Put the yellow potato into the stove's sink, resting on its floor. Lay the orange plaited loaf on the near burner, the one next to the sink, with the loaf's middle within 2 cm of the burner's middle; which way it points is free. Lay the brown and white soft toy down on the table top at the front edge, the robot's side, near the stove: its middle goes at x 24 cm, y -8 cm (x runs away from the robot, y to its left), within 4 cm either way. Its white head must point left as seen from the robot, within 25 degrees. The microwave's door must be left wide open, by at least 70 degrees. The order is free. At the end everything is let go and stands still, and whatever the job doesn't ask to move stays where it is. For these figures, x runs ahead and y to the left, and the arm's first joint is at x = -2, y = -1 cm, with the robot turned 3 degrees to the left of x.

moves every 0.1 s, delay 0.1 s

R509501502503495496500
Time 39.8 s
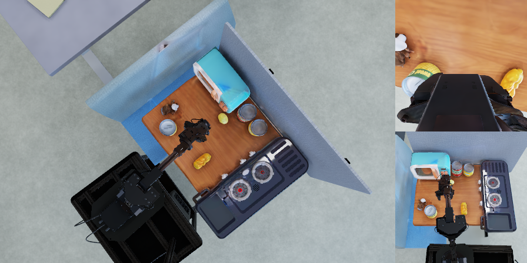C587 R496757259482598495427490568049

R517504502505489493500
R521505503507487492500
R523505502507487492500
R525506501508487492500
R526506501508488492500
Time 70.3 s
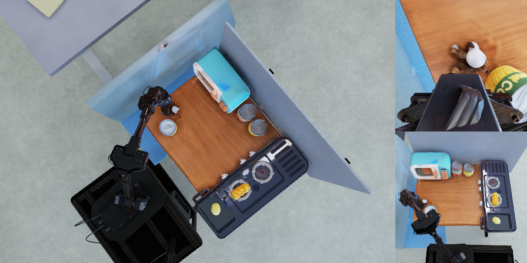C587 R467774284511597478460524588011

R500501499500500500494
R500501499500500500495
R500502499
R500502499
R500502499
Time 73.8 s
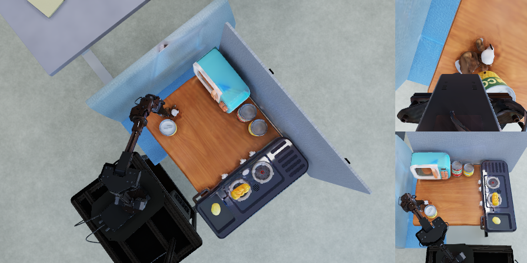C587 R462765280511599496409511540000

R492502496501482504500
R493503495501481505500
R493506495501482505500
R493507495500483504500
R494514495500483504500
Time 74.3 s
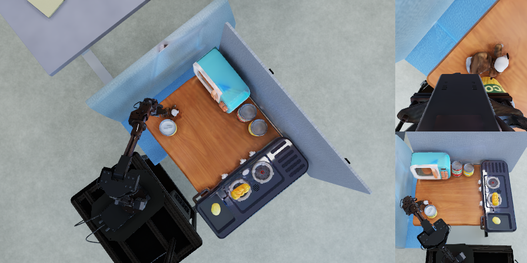C587 R459766278504600500400504505000

R495520496500483504500
R498525496499489502500
R499528497499495501500
R507525498497498501500
R514518499497500501500
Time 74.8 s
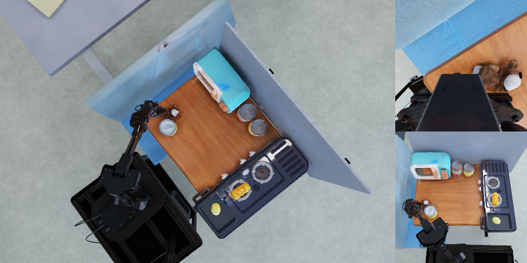C587 R458773279502600503401502485000

R520512502
R524507505
R517506503
R515507501
R514507501
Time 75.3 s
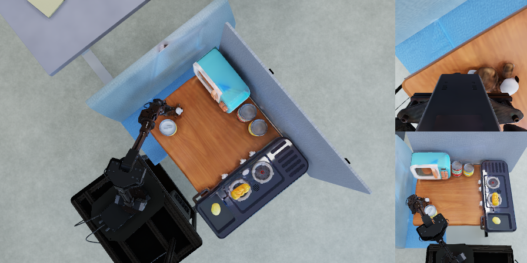C587 R466775281503600503401503484000

R515506501
R511507499
R508507499
R508507500
R508506500
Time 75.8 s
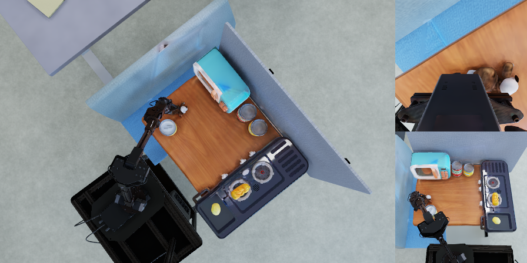C587 R471775283503600503401503485000

R508507499
R508507500
R506507499
R504506498
R502506498
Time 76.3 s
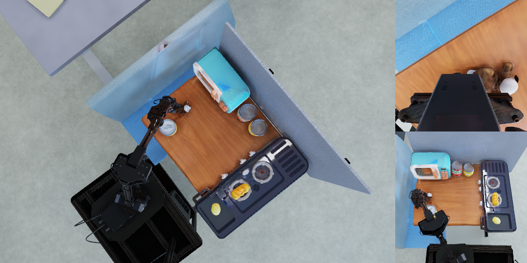C587 R474775284503600503401503485000

R500506498
R500506498
R500506498
R500506498
R501505498
R501503499
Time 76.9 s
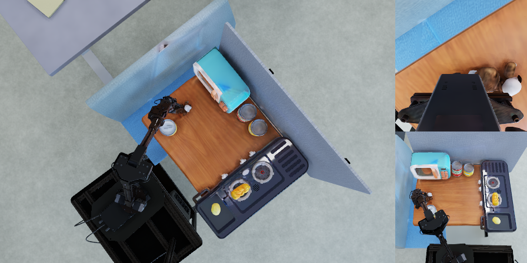C587 R474776283502600502401502486000

hold
hold
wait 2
R498488500500501500500
R496475500500502500500
R497470500501510500500
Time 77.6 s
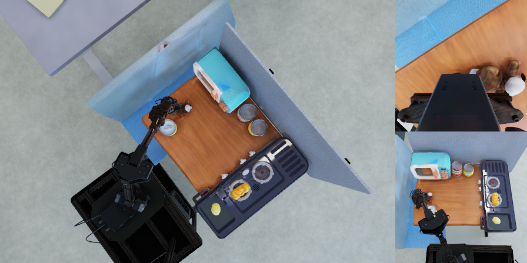C587 R473775281500600498401500486000

R499465503503517498500
R500471504502520498540
R501477504502519498540
R502483502502519499537
R502485501502519499517
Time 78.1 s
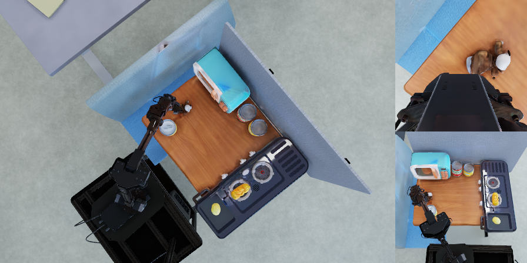C587 R473765282500600499402500520044

R502486501502520498506
R502486501502520498500
R503488501501520499500
R504489501501520499500
R504490501502520498500
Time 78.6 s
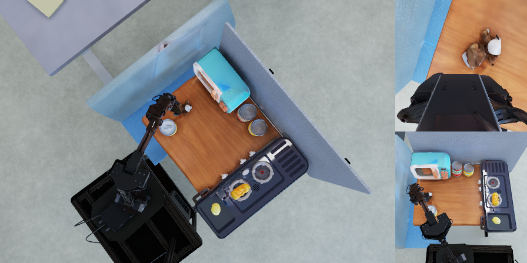C587 R474762283500600499415501553049

R504491500502520498500
R503491500501520499500
R504490501501519499500
R504491501502520498500
R504493500502520498500
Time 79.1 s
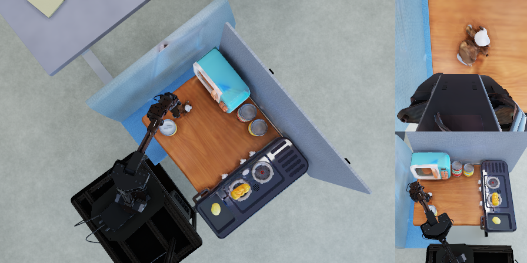C587 R475760283500600499440501580049

R503494500501519499500
R504494500501520499500
R504494500501521498500
R504494500501520498500
R502495500501511499500
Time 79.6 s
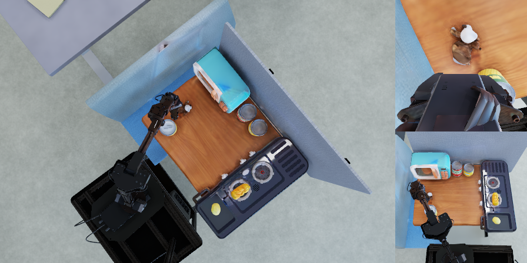C587 R476760283500600499472500596049

R501495500501503499500
R502495500
R501495500
R501495500
R501495500
R501496500
R501496500
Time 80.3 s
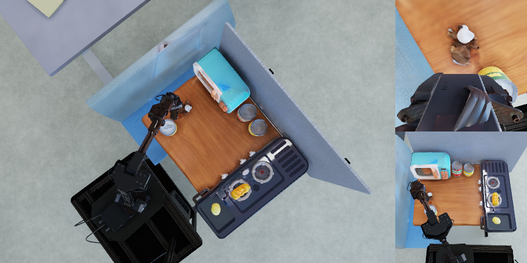C587 R476759283500600500475500597049

R501497500
hold
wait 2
R506510502
R512521503
R512529502
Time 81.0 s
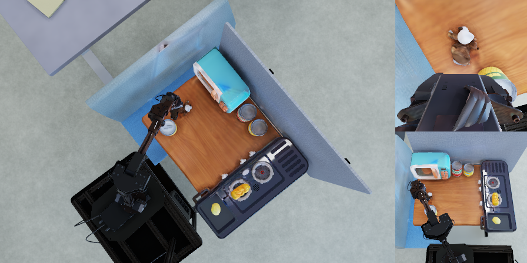C587 R478759283501600502476498597049

R507536500
R504534499
R501524499
R500522497
R499521497
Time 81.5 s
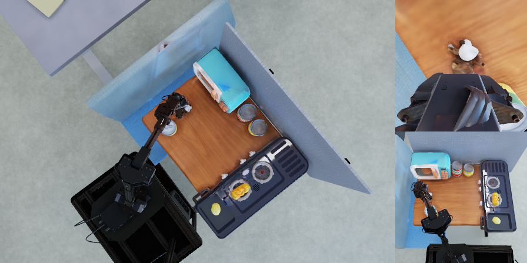C587 R481768285502600503477497597049

R499520497
R498519496
R498515497
R498514497
R498516497
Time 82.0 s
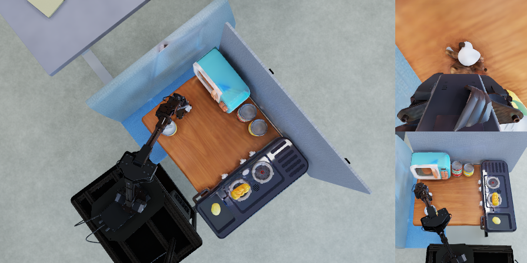C587 R481773285502600503477498597049

R498517497
R497516496
R497513496
R498511496499500502494
R498510497499500502494
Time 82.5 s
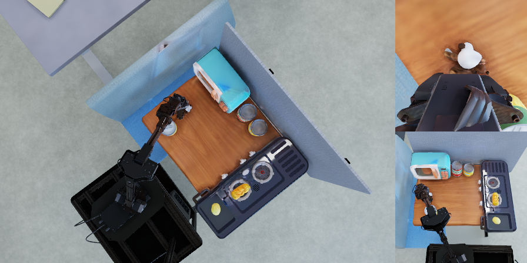C587 R481775285502600503477498597047

R498509497498499501488
R498509497498499501488
R498509497498499502488
R498507498499499501488
R498505498499500501488
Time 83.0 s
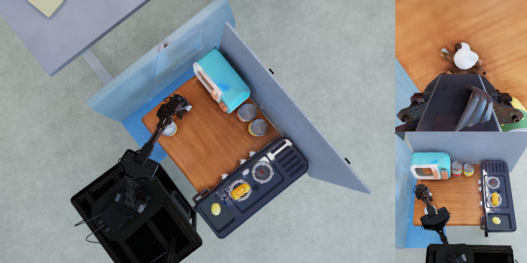C587 R481776285502600502476498597032

R499504498499500501488
R499503498499500501494
R499503498499500501494
R500502499500500500494
R499502499500500500504
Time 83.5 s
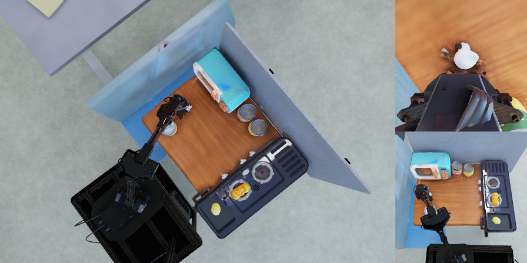C587 R481776285502600502476498597031

R500502499
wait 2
R499492500
R499484500
R500472499
R500459500
R501466504502500499504
R503476506504500498504
R504483506504500498504
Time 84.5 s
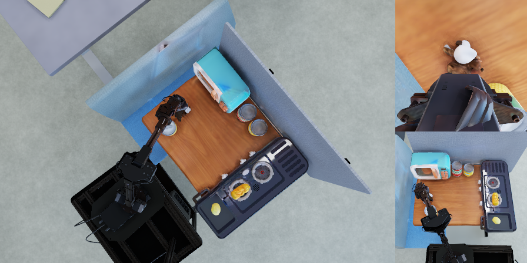C587 R480771282499600497476503597021

R503485505504500498504
R503486505504500498504
R500500500500500500504
R500500500500500500504
R500499501500500500504
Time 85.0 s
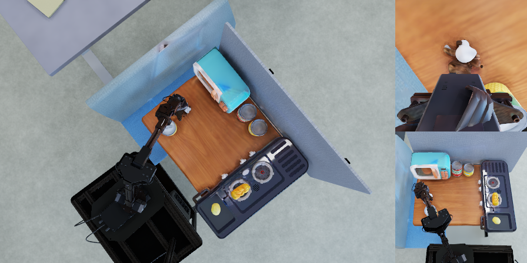C587 R480770283499600498476502597011

R500498501501500500504
R501499500500500500504
R501499500500500499504
R500499500500500500504
R500498501500500500504
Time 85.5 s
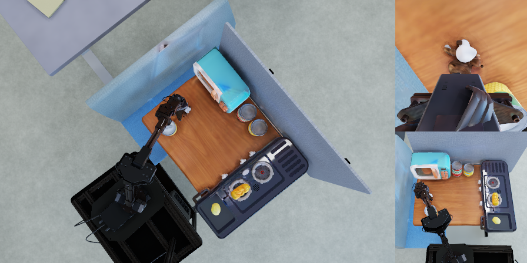C587 R480770283499600498476501597000

hold
hold
hold
R499496500502498499500
R497492499503497498500
R497493499503498498540
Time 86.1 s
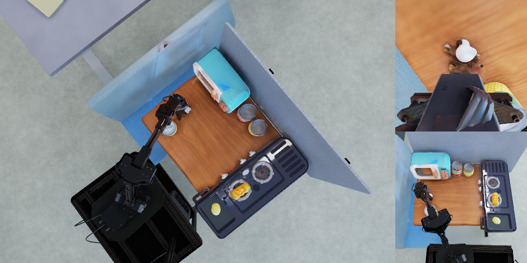C587 R480769282499600498475501597000

R498495500502499499540
R499498500501499500537
R499500500501499500517
R499500500500499499506
hold
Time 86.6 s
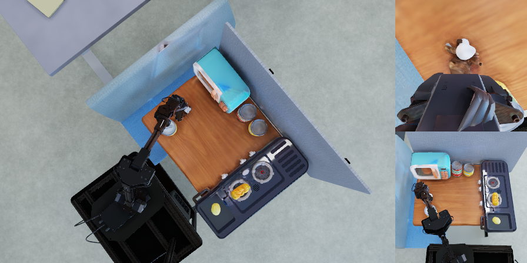C587 R480768282500600500475500597049

hold
hold
R500507500
R499515500
R499512500
R499513499
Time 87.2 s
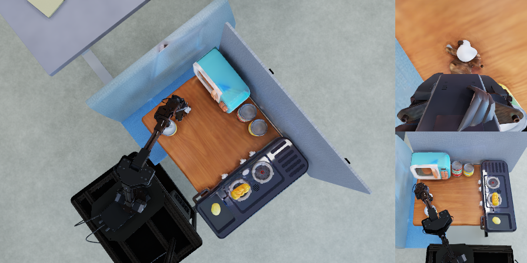C587 R480769283501600503475498597049

R500517498
R499519497
R499513498
R499512498
R499512499
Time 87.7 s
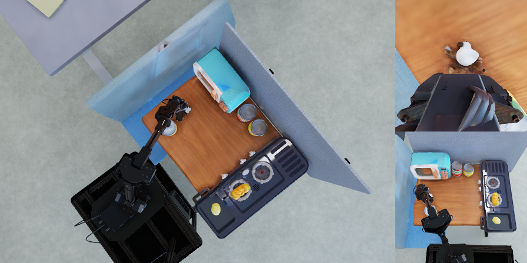C587 R480773283502600503475497597049

R499514498
R498512498
R499511498
R499511498
R499510498
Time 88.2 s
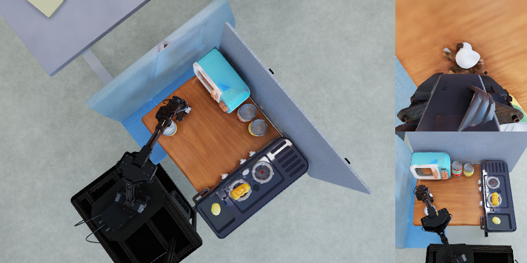C587 R481775283502600503475498597049

R499509498
R499508498
R499508498
R499507498
R499506498
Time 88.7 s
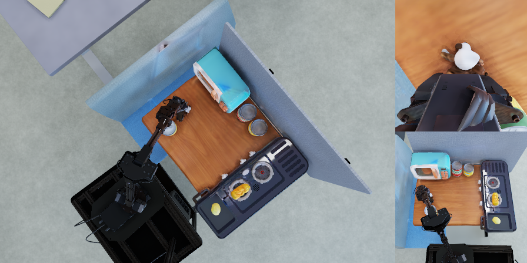C587 R481776283502600503475498597049

R499506498
R499506498
R499505498
R500503499
R500502499
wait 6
R498503500500501501500
R498506500
R499506500
R499505500
R499505500
R499505500
R499505500
R500505499
R500505499
R499505500
R499505500
R499505499
R500505499
R500505499
R499505500
R499505500
R499505500
R500502499
R500498499
R499499500500500501494
R500500500500501501494
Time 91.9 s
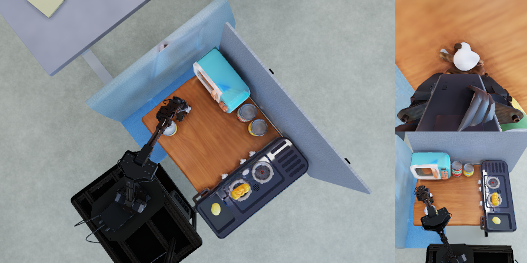C587 R480777283501600502475499597047

R500500499500501501488
R499500500500500501488
R499500500500500500488
R499500501500500500488
R500500501501501500488
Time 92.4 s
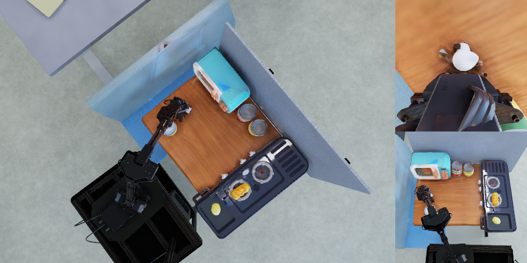C587 R481777282501600501476499597033

R500500500500500500494
R500500501500500500494
R499498501500500500494
R500496500500500500504
R500494500
R500492500
R500489501
R501486501
R501487501
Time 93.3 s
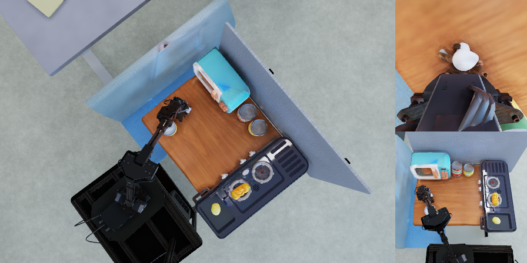C587 R480777282500600500476500597032

R501490502
R501490502
R501491502
R501490503
R501490503
R501493502
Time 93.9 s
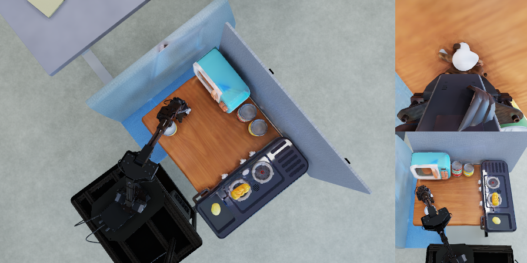C587 R480777281499600499476501597032

R501494502
R501497500
R500498501
hold
hold
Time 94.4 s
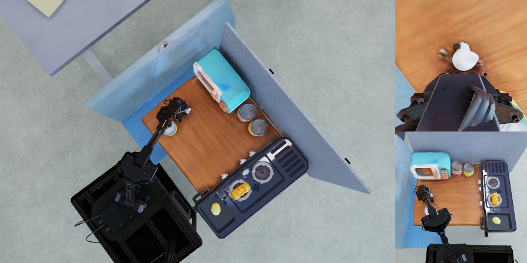C587 R480775281500600500476500597032

R508496497500494500500
R516492493500487500500
R523490488501484500500
R526491483501482500500
R527495477501483500500
R525498472500483500500
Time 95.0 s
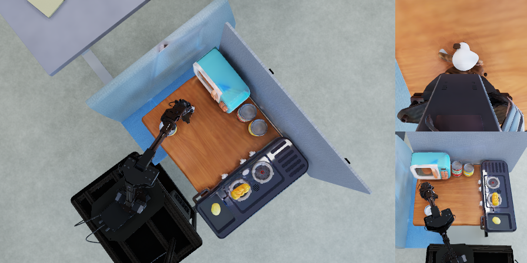C587 R488771278501600501444499583032

R521500470500483500500
R519501470500484500500
R518501470500483500500
R517501469500483500500
R515501467501483500500
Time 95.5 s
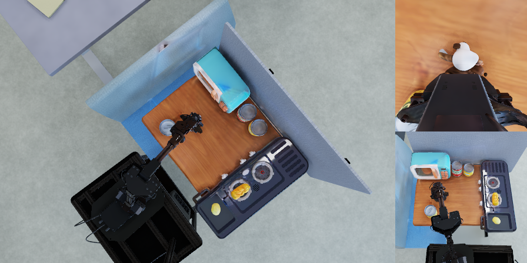C587 R496771264500600500418500557031

R513501466501483500500
R511500466500483499500
R510500467500484499500
R508501467500483500500
R507501465500482500500
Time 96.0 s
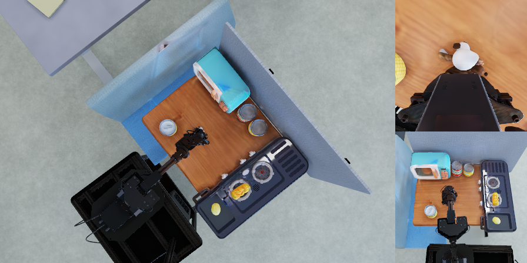C587 R500771250500600500403500524031

R507500464501483500500
R506500464501483499500
R505501464500484499500
R504501464500483500500
R504500464500483500500
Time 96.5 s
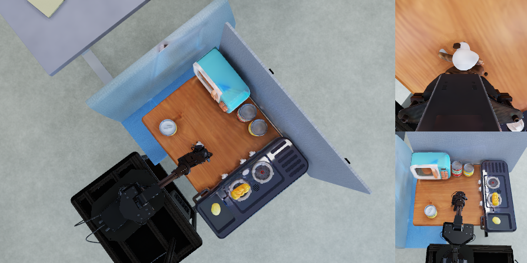C587 R502771234500600500401500487031

R504500464500484499500
R503501476500492499500
R502502479500492500500
R502504479500487500500
R501504479500490500500
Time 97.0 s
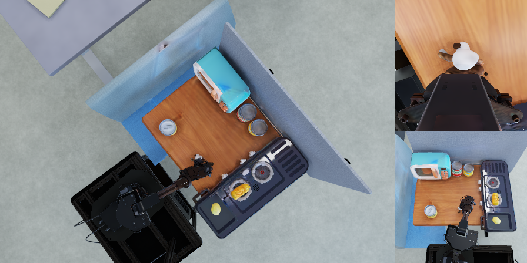C587 R504772223500600501408501462031

R501507483500492500500
R501509488500492499500
R500510490500493500500
R498510491499493501500
R498508493499496501500
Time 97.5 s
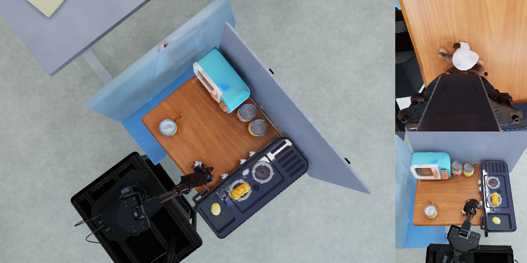C587 R505773218503600502415504448031

R497510495
R498512496
R497514496
R497512496
R497508496499500502519
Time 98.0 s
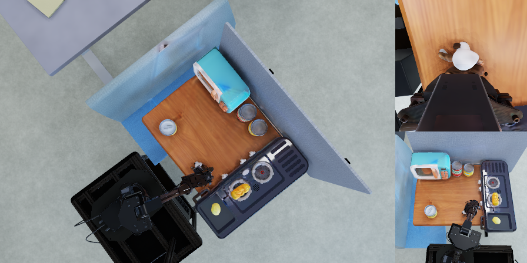C587 R505776218504600501415504447031

R497506497499500502519
R497506497499500501512
R497506497
R497505497
R498504498
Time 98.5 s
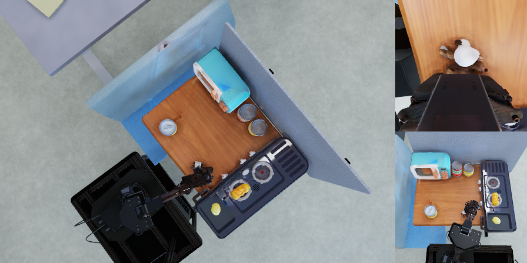C587 R505776218503600501415503447049

R499503499
R499502499
hold
hold
hold
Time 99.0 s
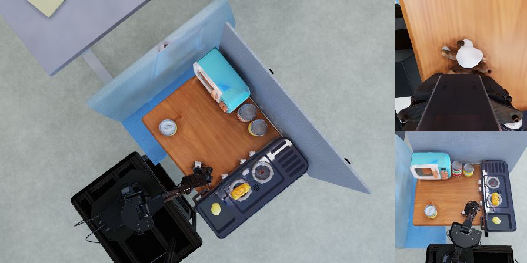C587 R504777217502600501415502447049

hold
R500487500
R500475500
R502470506502506500500
R505468513503513499500
R506474523504518498495
R504480531504519499495
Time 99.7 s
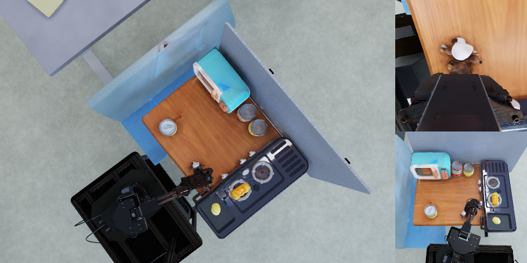C587 R504769219499600502407499464047

R503484536504517499500
R502486539505516499500
R501488540505516500500
R500490541505516500500
R500492541504516500500
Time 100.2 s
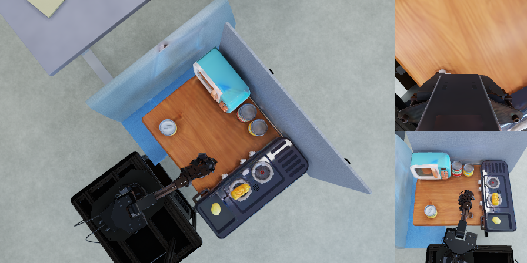C587 R506762235502599510400503498044

R499494542504516500500
R498495543504516500500
R498495543504516500500
R498495544504516499500
R498495543504516499500
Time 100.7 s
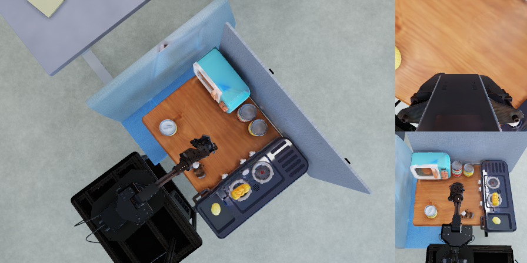C587 R507760253506599515406501533044

R498495543504516499500
R498495543504516498500
R498496542503515497500
R498496541503514497500
R497497529502508498500
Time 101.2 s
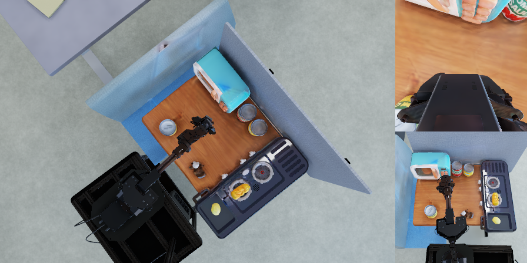C587 R508757271514597519422499563044

R496498524501506499500
R498498523501509499500
R499497523501508498500
R496498520501506499500
R495499513
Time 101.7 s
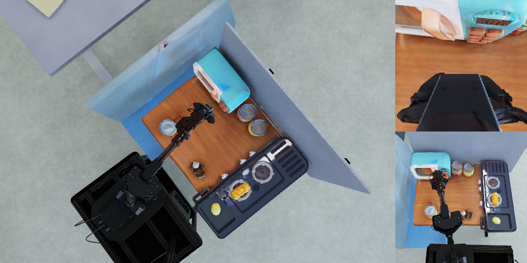C587 R509757280519596520432499574044

R496498511500502499500
R498497511500503499500
R497497511500503499500
R497498511500503500500
R497498511500503500500
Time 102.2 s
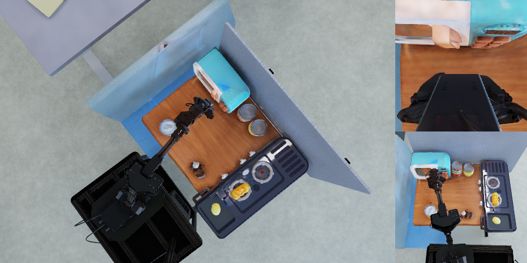C587 R509756284521596519437499577044

R497498511500503499500
R496498509
R496499506
R497498504
R497498503
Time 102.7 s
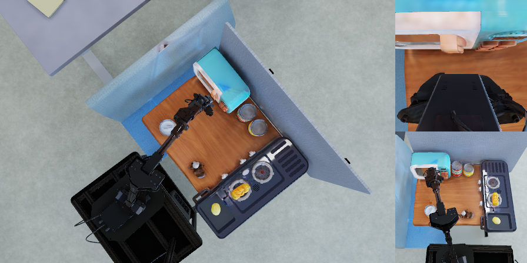C587 R508756286522596518439499579044

R497498503
R497498503
R498498503
R499498502
hold
